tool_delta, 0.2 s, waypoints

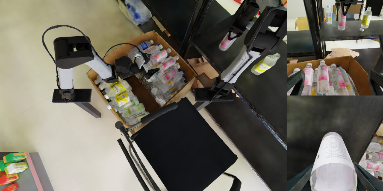R 499 702 600, -1 100 -4, -63 -4 -78, 56. L 52 731 442, 89 14 43, 44 -2 -90, 95. Camera 829, 0 94 33, 100 0 0

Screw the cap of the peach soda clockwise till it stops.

R498495494502499500490 L500500500500500500501
